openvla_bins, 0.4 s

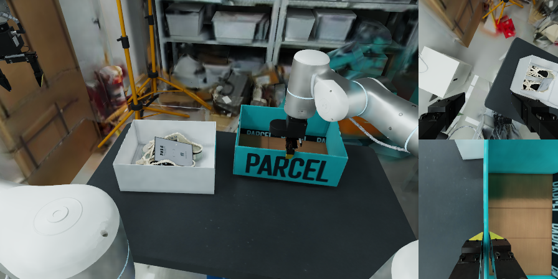R 293 59 1007, 0 78 62, 16 -62 77, 6. L -579 -169 858, 3 78 63, 96 -20 20, 84. Camera 830, 0 -78 -63

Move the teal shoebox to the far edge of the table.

128 140 138 128 128 128 0 128 128 128 128 128 128 255
